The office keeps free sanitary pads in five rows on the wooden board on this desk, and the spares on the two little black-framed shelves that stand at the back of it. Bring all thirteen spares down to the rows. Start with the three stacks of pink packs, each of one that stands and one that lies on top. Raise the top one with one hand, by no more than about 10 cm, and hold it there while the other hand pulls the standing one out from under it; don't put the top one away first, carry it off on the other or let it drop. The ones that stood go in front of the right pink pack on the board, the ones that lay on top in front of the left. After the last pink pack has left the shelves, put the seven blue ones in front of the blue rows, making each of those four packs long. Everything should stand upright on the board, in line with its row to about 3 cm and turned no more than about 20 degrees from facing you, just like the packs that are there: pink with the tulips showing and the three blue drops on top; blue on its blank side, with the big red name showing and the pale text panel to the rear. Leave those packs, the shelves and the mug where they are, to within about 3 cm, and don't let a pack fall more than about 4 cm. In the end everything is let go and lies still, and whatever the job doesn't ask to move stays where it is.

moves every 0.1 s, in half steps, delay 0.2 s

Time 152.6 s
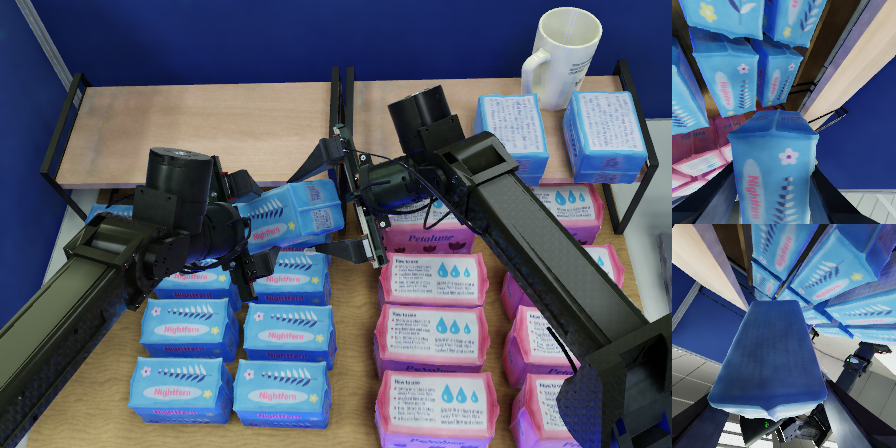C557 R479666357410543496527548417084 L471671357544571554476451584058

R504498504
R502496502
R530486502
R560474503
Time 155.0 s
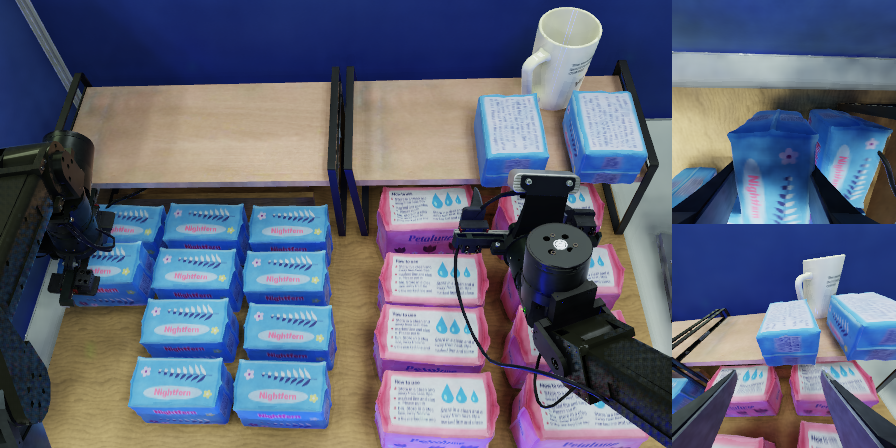C557 R547670368500521598600509499088 L403698356481598502500498600058

R504500502504504496500 L496516494
R504504502 L498510492
R504506502 L497506490496502504517
R504508502 L497504490496502504517
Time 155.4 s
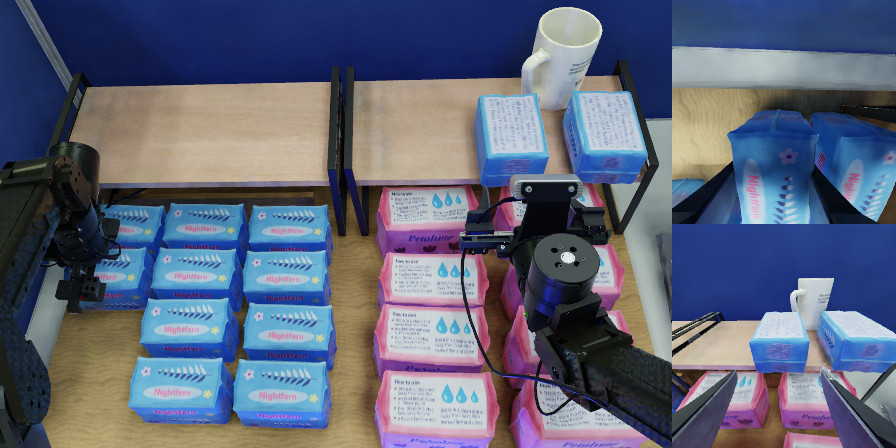C557 R549668369503513599600501497088 L403703357481598504500496600058

R502506500 L497500490494502502513
L497498488494502502500
L497498488494502502500
L497500488494502502500
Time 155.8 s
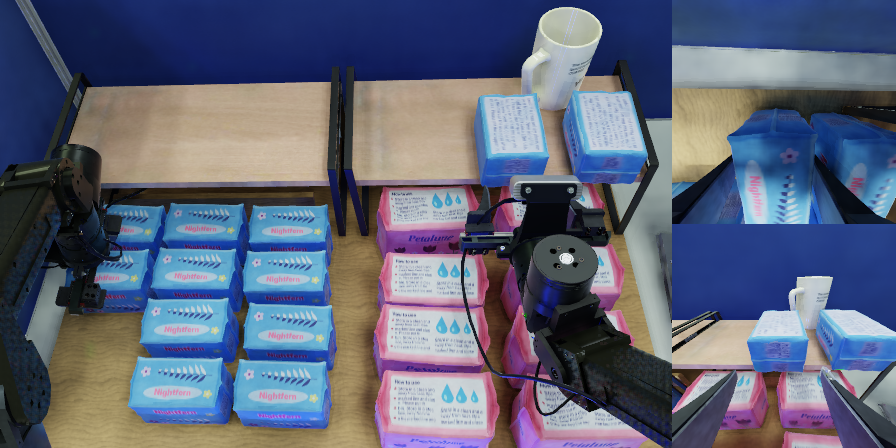C557 R549669369504514599600501496088 L403704357481598504500496600073

L497500490
L500500492
L500500496
hold
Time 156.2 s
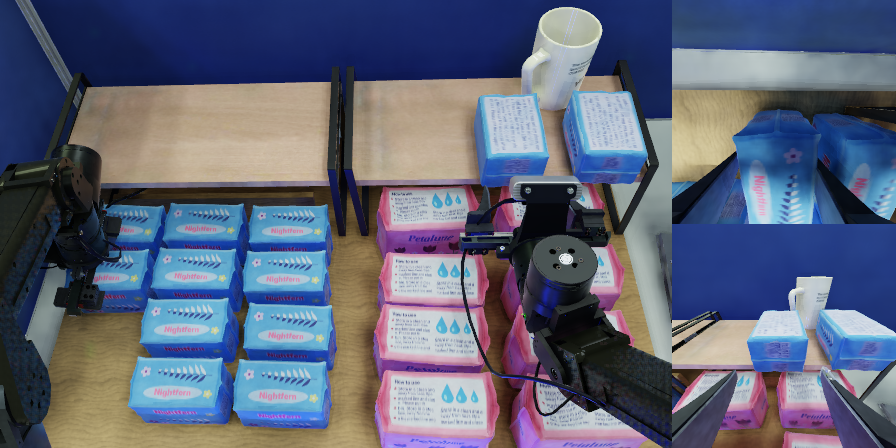C557 R549669369504513599600501496088 L403703356480598503500497600073

hold
R499502520 L504482498
R498506538504502500500 L508466498
R499504550 L512444497500500500516
R501500554 L514434497500498500516
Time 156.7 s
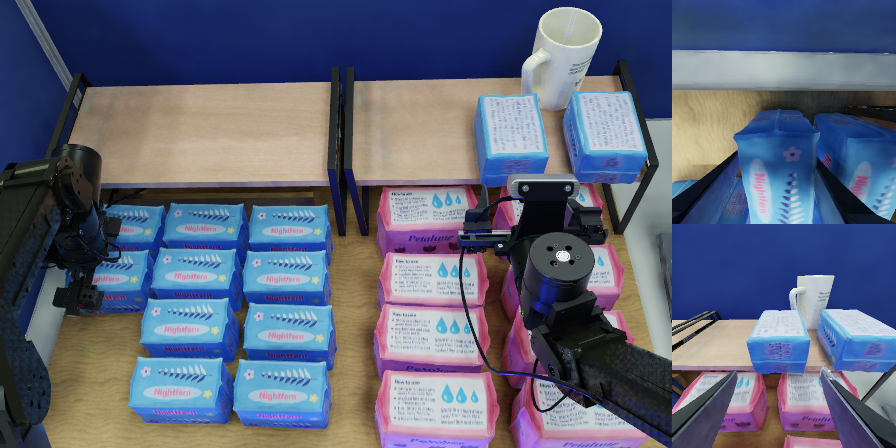C557 R549670371504513599600500495088 L403702356480598502501498600073

R501496548 L520432495500502498508
R500500542 L524436493502506496500
R498502532 L552432493507526488500
R499502526 L578428496513546477500
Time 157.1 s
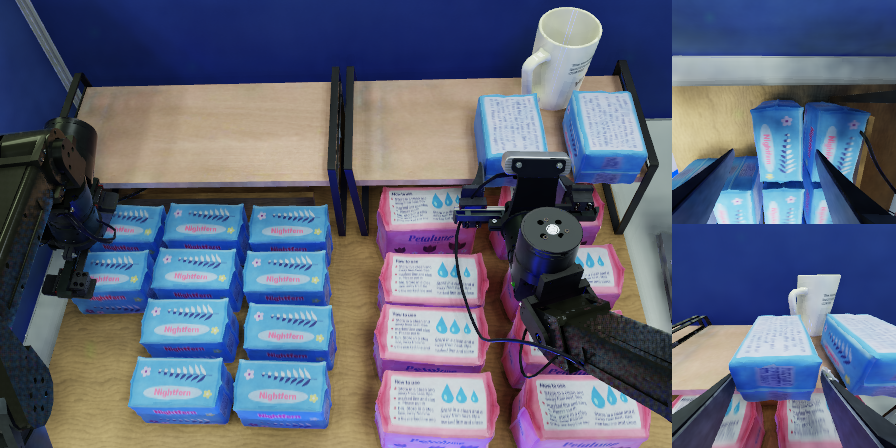C557 R549671381506511599600501494088 L406689356480598503503497600088

R499502516 L604422498520566469500
R499500512 L614422497524576467500
R498500506500498500460 L620426495528582464500
R500500504500498500460 L624428495532584464500
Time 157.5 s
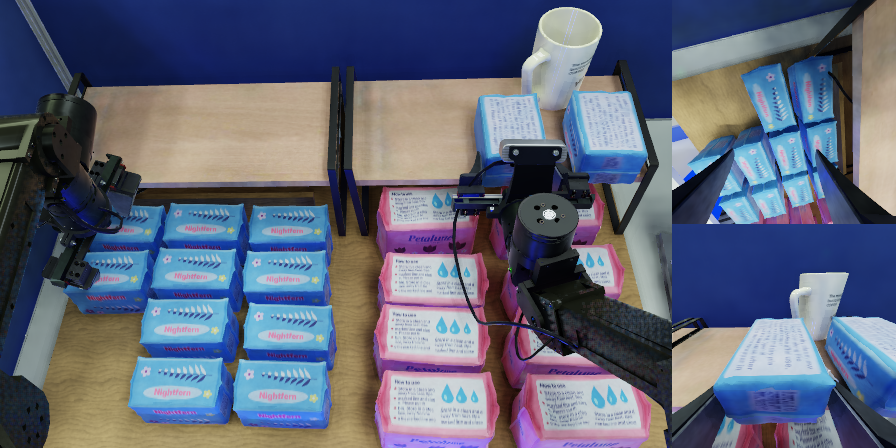C557 R549671385506511599600501494088 L420675355496599516531486594088

R500498502500500500460 L622430493536582466500
R500498502500500500460 L620430489536580466500
R502478496500500500460 L600442490532566470500
R501456488500500500460 L582452493527554474500
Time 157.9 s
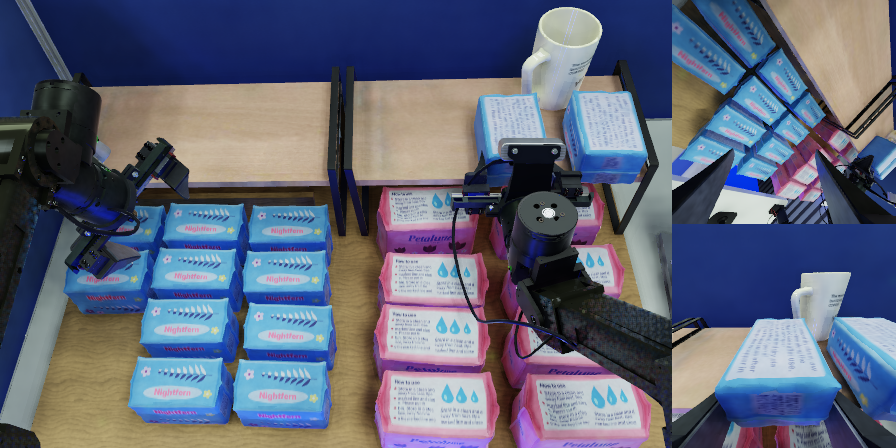C557 R549671385505511599600501495073 L441661353528592529567460562088

R500458468 L548470499517530483500
R499464452 L524486503510514491500
R491482444502498496490 L508492506506504496500
R487488445502498492490 L508494506504504496500
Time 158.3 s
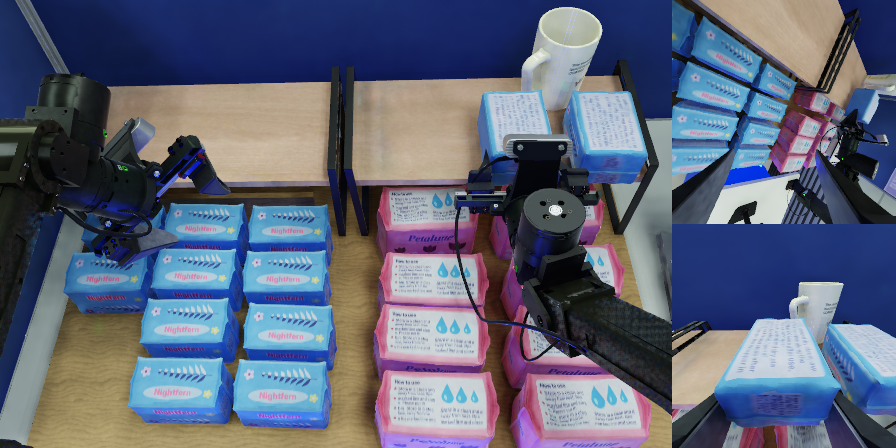C557 R549667381505512599600500495072 L453655351546584530575445536088

R460480464504496470490 L508494506504502494500
R437474484509492449490 L508494506504502494500
R400464498513488419490 L506496504
R378462505514486399490 L504498502
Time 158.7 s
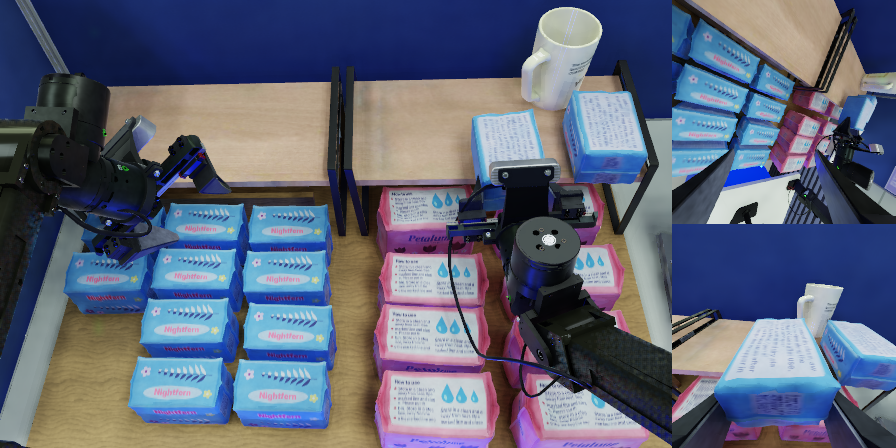C557 R544666373504513599599487498072 L453655351547583530575444535088

R362458496518486389490
R361454486520486387490
R362458474522488391490
R364464466522488395490
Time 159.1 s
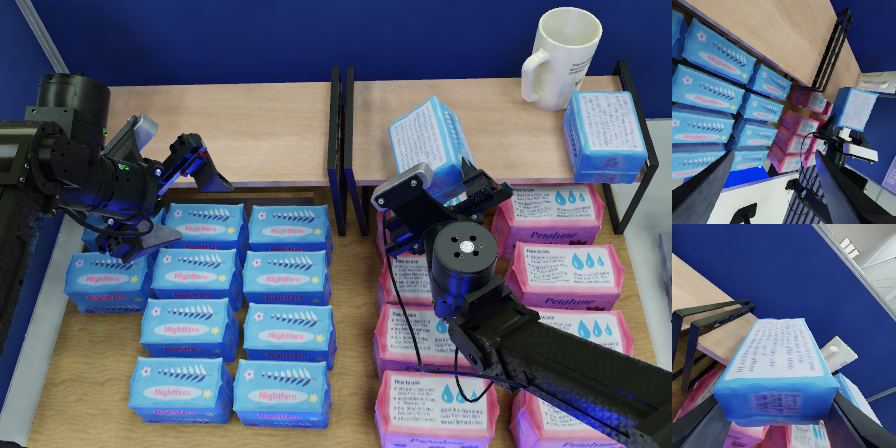C557 R518662372496504600572431505072 L454654352549582531575443534088

R365484456520490399490
R367498450520490401490
R375522445518492401490
R383536445516494401490
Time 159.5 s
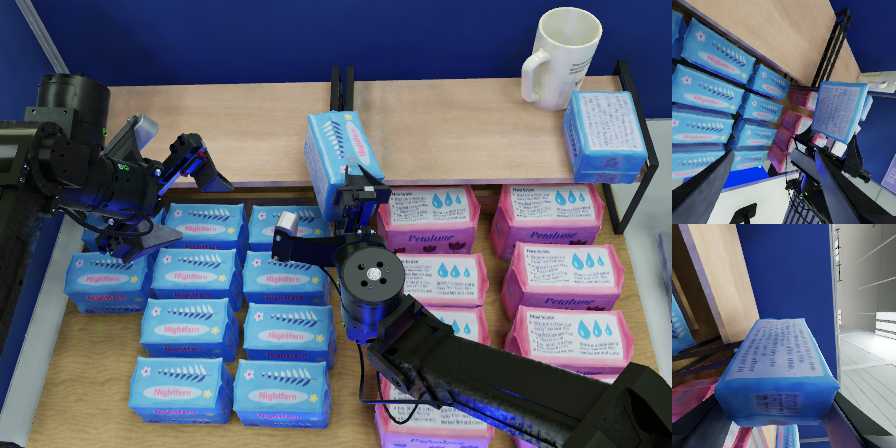C557 R489661364485498599512401500072 L454654352549582531575443534088

R409536453515496413490
R430528462514498427490
R467508482510500459490
R492494496505502484490
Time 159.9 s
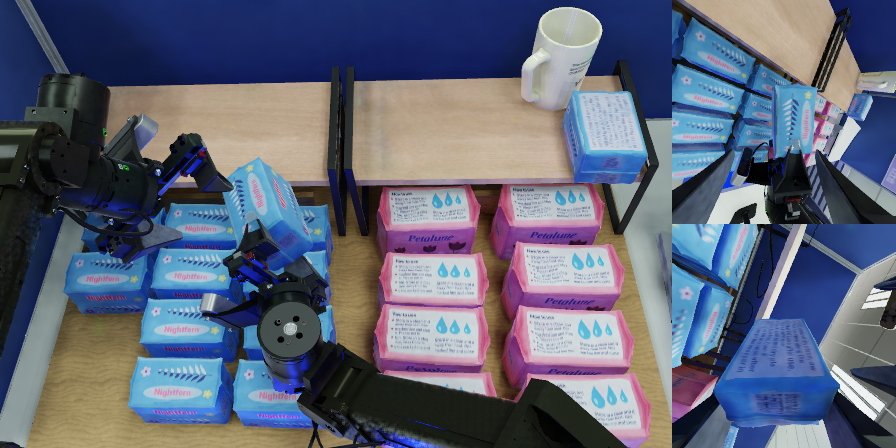C557 R468670354477500597454412489072 L454654352549582531575442534088

R502486502
R502488504
R500490502
R500490500
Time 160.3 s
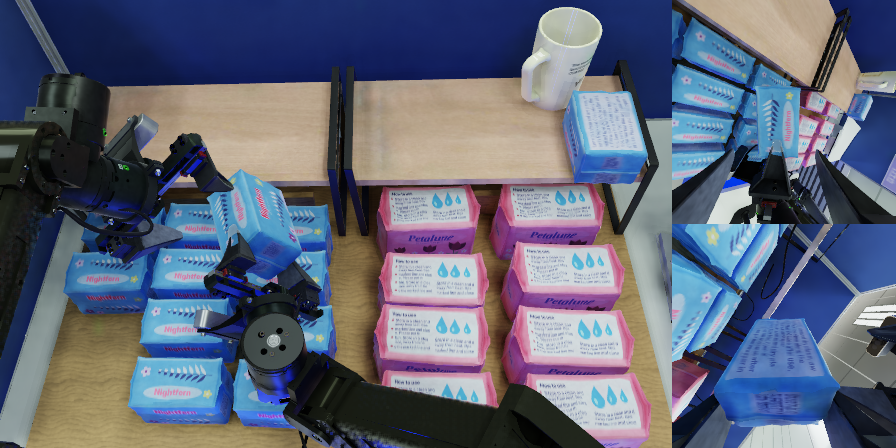C557 R466672353477501597442419487072 L454654352549582531575442534088

R500492500
R500494500
R500494500
R500496500
R500496500
R502496500
hold
L511516511498502502500
L523532521498504502500
L529546524
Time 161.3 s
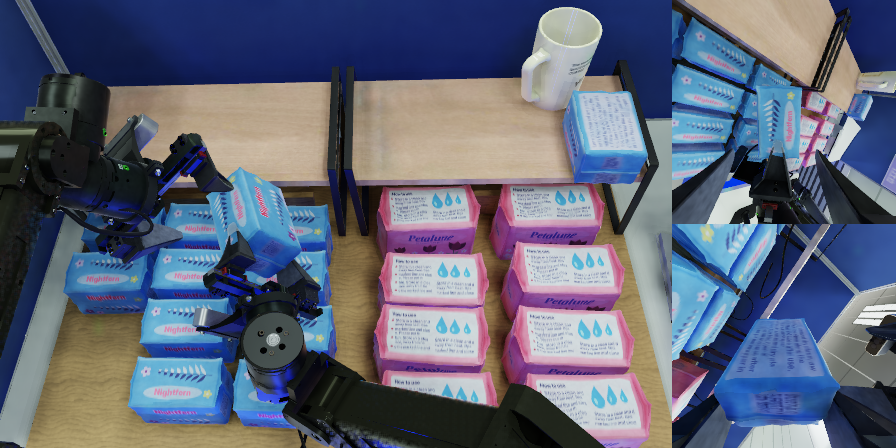C557 R466671353477500597443419487072 L454654352549582531575442534088

L527548522
L523544523
L521544523
L517538519
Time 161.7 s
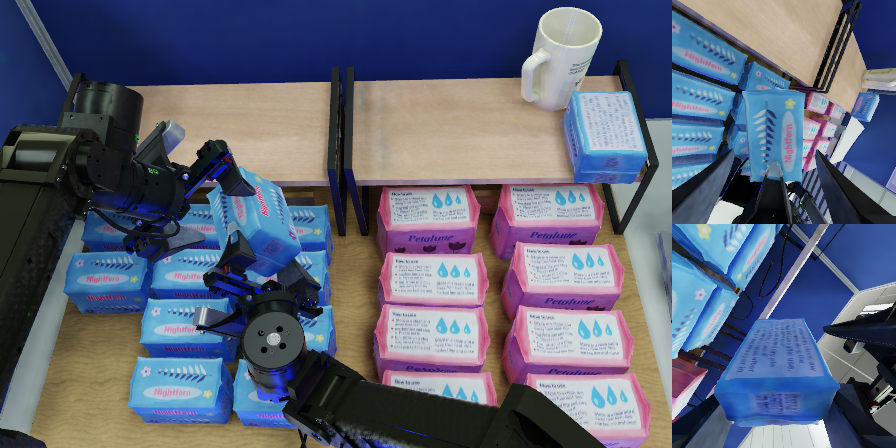C557 R466671353477500597443419487072 L460661355550582529575443532088

L513532515
L507520512
L505516510
L500512506498500502460
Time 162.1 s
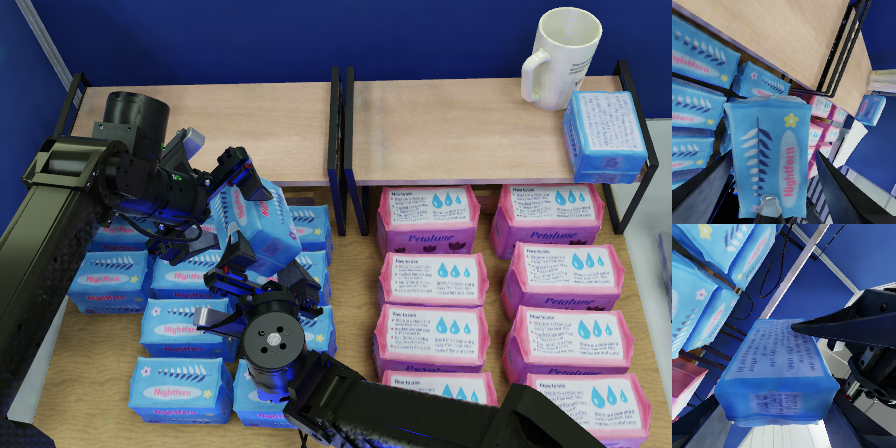C557 R466671353477500597443419487072 L463667357550582529575442532088

L498512504498500502460
L498508502498500502460
L498506502500500502460
L498506500500500502460
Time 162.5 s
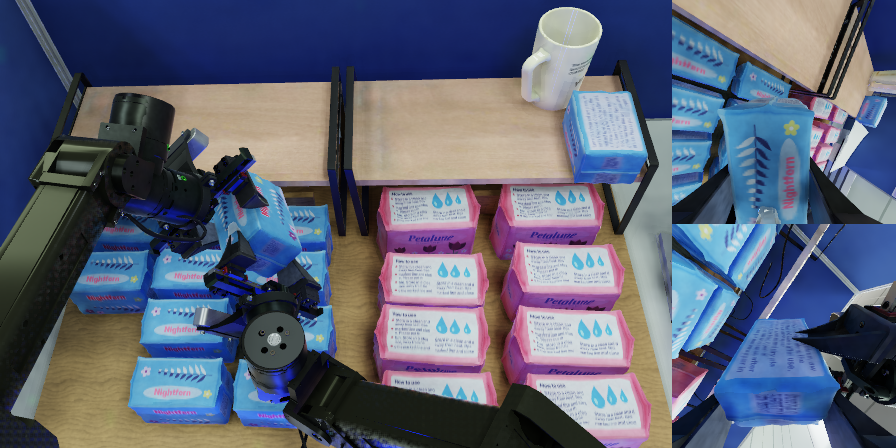C557 R466671353477500597443419487072 L464668358550582529575442533059

L498506502500500502460
L496506502500500504460
R500498500502500502518 L496504502
R500498500500500502518 L496504502
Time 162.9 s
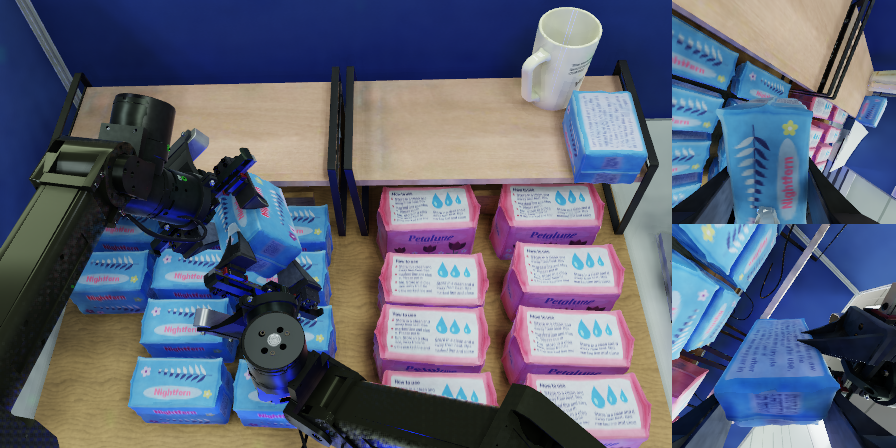C557 R466671353477500597442419487072 L464668358550582529575442533058

R498498500500500502514 L498504500
hold
R498504500
R498504500
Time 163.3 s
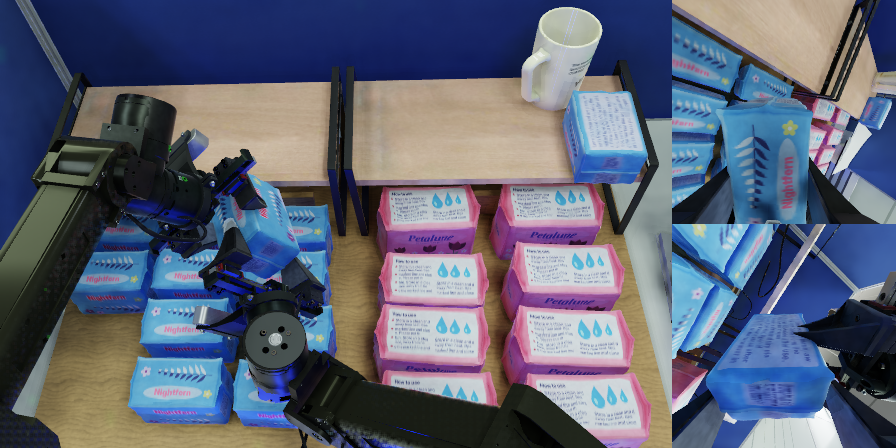C557 R466670353478499597444418486088 L463669358548583529576444533058

R498504500
R504506468
R512506435
R515500419 L477502489504516506490
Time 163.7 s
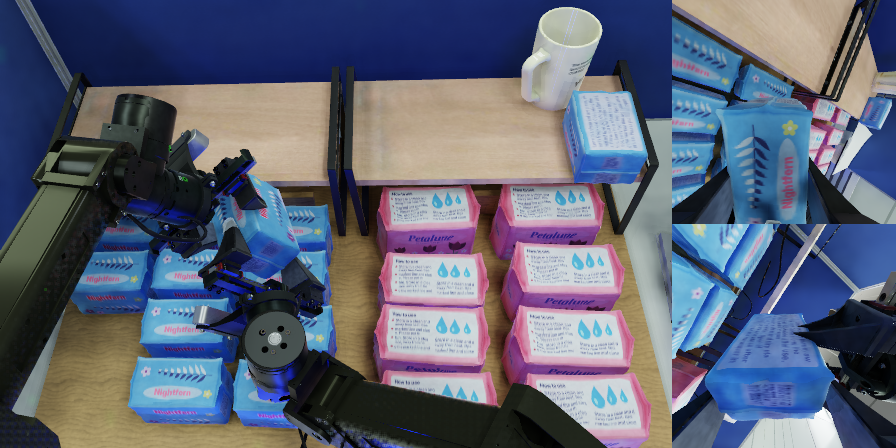C557 R466671352478500597444419487088 L463669358548583529576444533058

R518498421 L453506481511532513490
R541498454497506512500 L422512466517554523490
R559500481493508524500 L407512453522570529490
R593496517487512549500 L397512446524580533490
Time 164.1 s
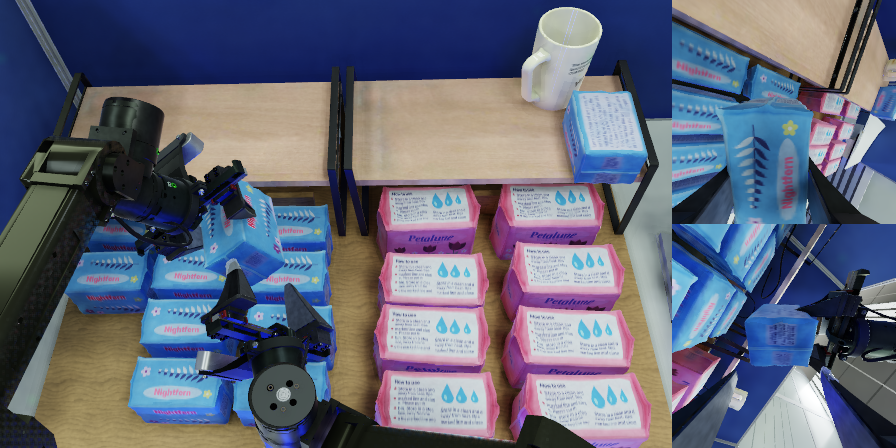C557 R469670338476500597444418486088 L457671356546585526583448521058

R614496538484514565500 L393514446526584533490
R629498553480516577500 L391514446524588533490
R633504552481514583500 L387516448524590535490
R633508550481512585500 L387514446522592535490
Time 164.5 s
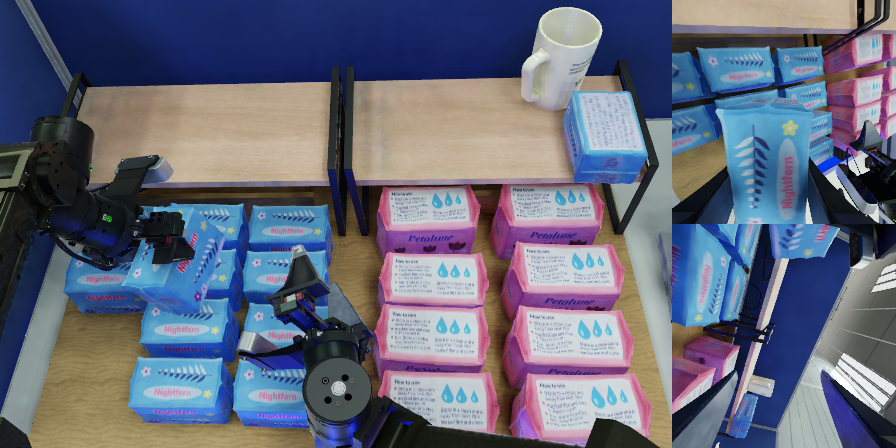C557 R488667341486501599472404497088 L437673348539590517590466472058

R633508550483514585500 L385514447520594535490
R633510548485514585500 L395524454516596531490
R635512546485514585500 L404534461512598529490
R635512544487514585500 L429554480511592521490
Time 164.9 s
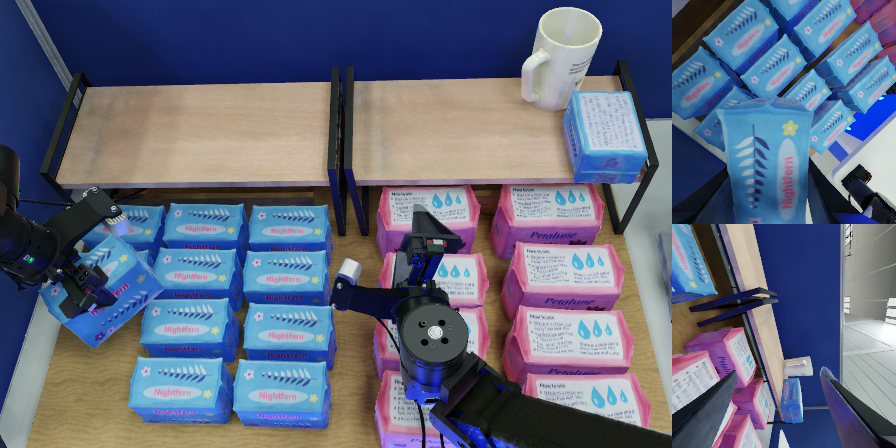C557 R515665352496506600526404506088 L416676339527596511565491424058

R635512540487514585500 L448574497509584514490
R634514536487514587500 L475576509506564506490
R636514532487514587500 L493568510506546502490
R634514528489514587500 L508552506504526500490
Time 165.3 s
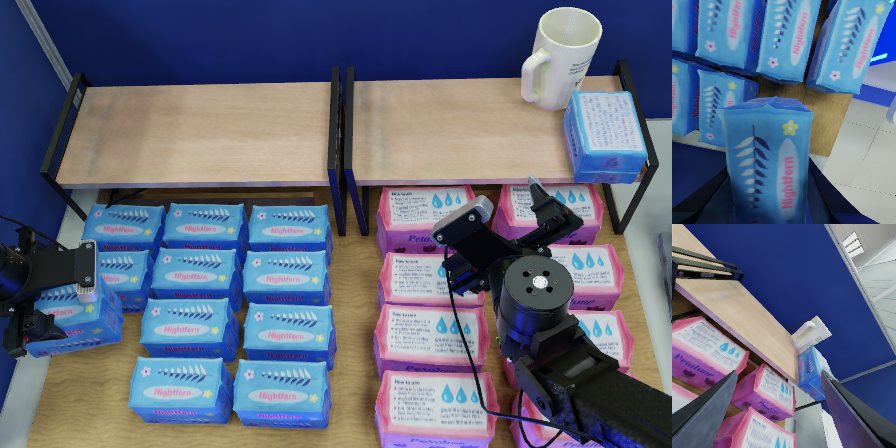C557 R543663361504512599573432505088 L404687336520598505517502401058

R632512527489516587500 L518540503502514500490
R605510520492512573500 L522534501500506498490
R583510513493510560500 L518532499
R539512508494502534500 L512530499
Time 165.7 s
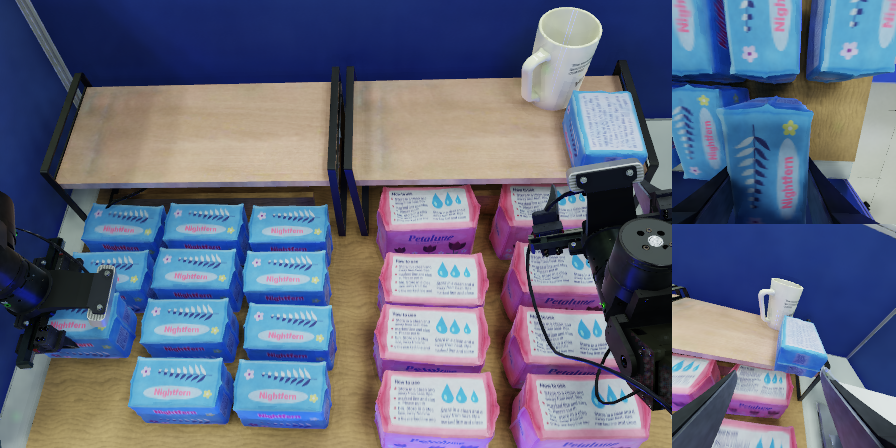C557 R572663367509520598598480495088 L405697337520598504500505400058

R510514503495500514500 L508528500
R494516502494498504500 L506522500
R498516502 L504516498
R500514502 L502510498498498498517
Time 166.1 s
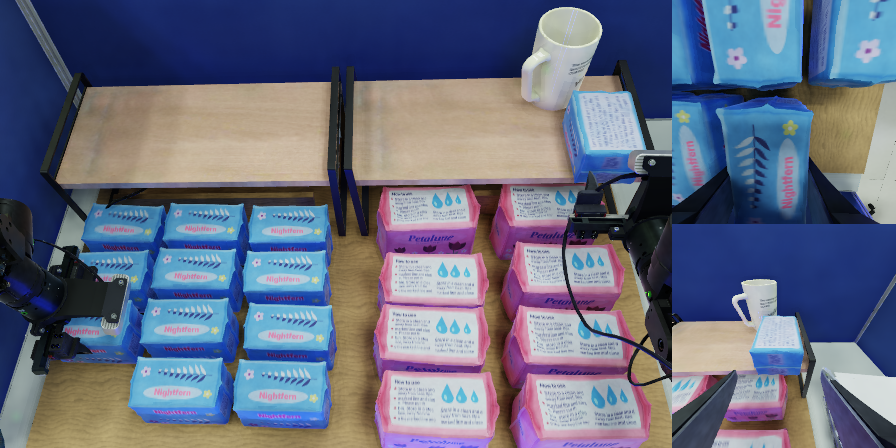C557 R580662368508522597600500492088 L407702337520598505499505400058

R500512500 L502506496498498498517
R500508500 L504504496498498498513
R500506500 L504504494
R500504500 L504502496
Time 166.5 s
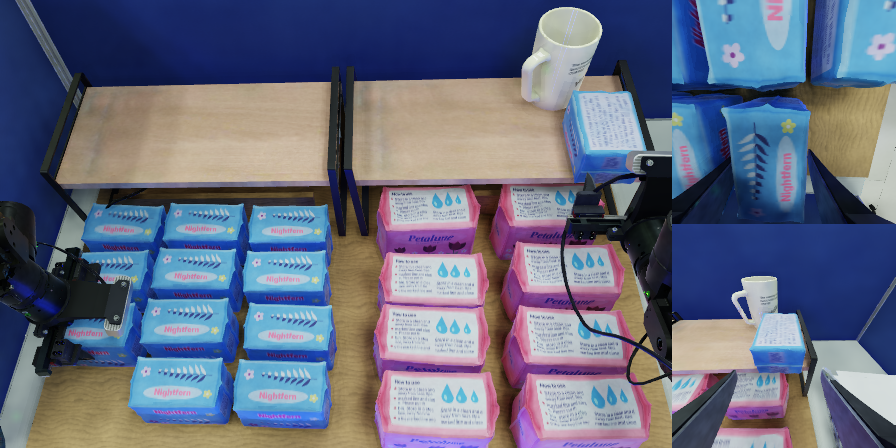C557 R580663368508524597600500492088 L407703338520598505499505400072

L502502496
L502500496
L502500496
L504500498
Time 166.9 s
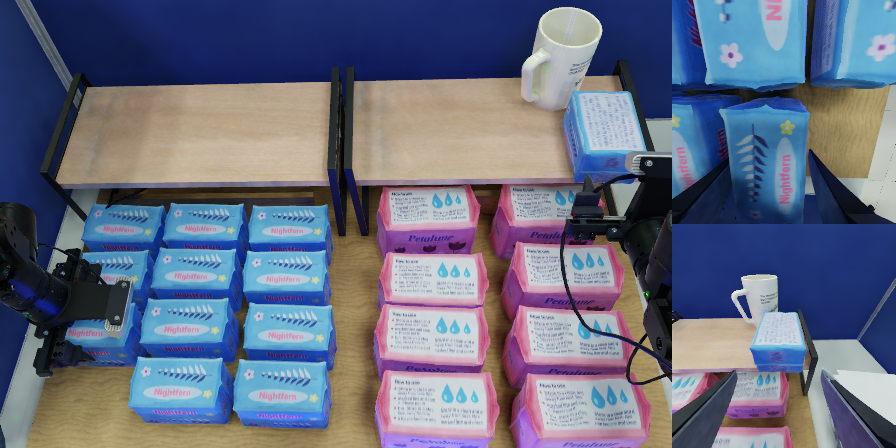C557 R580664368508524597600500492088 L407703337520598505499505400073

L502500498
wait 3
R499506520502500500500 L498492500
R500512540504500502500 L498484500
R501510554506502502500 L494472500
R503502558506502500500 L490464499
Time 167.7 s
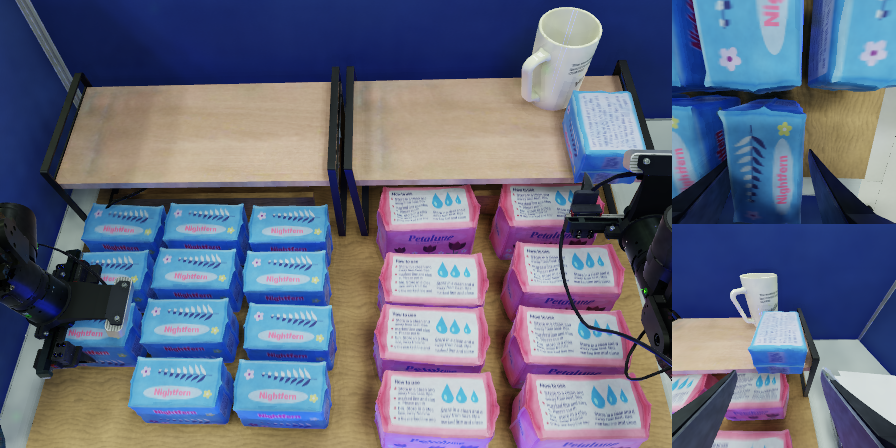C557 R580666370508525597600500492088 L408703337521598504499504400073

R503498550 L490458499
R505500544 L490456499
R504498534 L492458498502502502516
R503498526 L492462498500502502516
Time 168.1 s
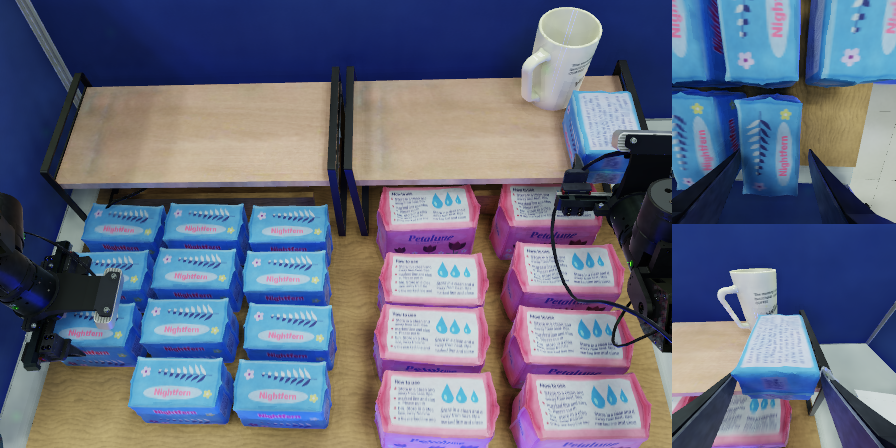C557 R580668379507524597600501492088 L406698337521598504500504400073

R503496516 L496456498502504500508
R503496512 L500450496506504498500
R502494508504500500460 L530434494518514493500
R502494504504500500460 L556418495529524488500
